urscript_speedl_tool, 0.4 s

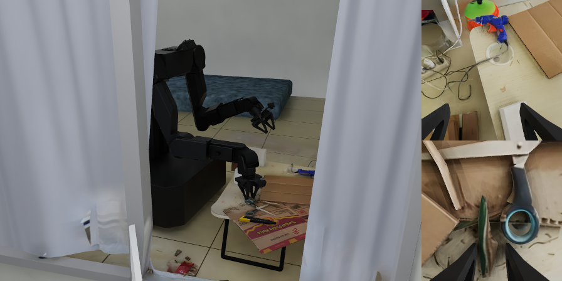R 165 814 1528, 7 99 -12, -87 0 -50, 29. L 298 653 1954, 55 71 -44, -61 -1 -79, 71. Base. Camera 827, 0 34 94, 100 0 0

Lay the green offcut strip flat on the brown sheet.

speedl(in_tool([-0.005, -0.004, 0.006, 0.00, -0.03, 0.00]), a=5) # right
rq_move(200) # right
speedl(in_tool([0.000, 0.000, 0.000, 0.00, 0.00, 0.00]), a=5) # left
rq_move(72) # left
set_base([0.000, 0.000, 0.000])
